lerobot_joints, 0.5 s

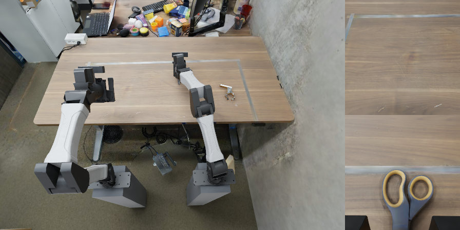R joints 14 152 128 -13 12 8, 656 -112 13, 81 0 -58, 0 -100 0, 18. L joints 0 71 71 -43 1 1, 326 249 222, 73 0 -68, -1 -100 0, 74. Camera -170 -42 903, 50 -2 -87, -3 -100 0
{"right_j1.pos": 14.1, "right_j2.pos": 151.7, "right_j3.pos": 128.0, "right_j4.pos": -12.5, "right_j5.pos": 11.9, "right_j6.pos": 8.4, "right_grip.pos": 25, "left_j1.pos": 0.3, "left_j2.pos": 70.7, "left_j3.pos": 70.7, "left_j4.pos": -43.0, "left_j5.pos": 0.6, "left_j6.pos": 0.6, "left_grip.pos": 100}

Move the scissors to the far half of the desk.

{"right_j1.pos": 14.2, "right_j2.pos": 149.2, "right_j3.pos": 126.5, "right_j4.pos": -11.8, "right_j5.pos": 12.1, "right_j6.pos": 8.1, "right_grip.pos": 58, "left_j1.pos": 0.3, "left_j2.pos": 70.7, "left_j3.pos": 70.7, "left_j4.pos": -43.0, "left_j5.pos": 0.6, "left_j6.pos": 0.6, "left_grip.pos": 100}
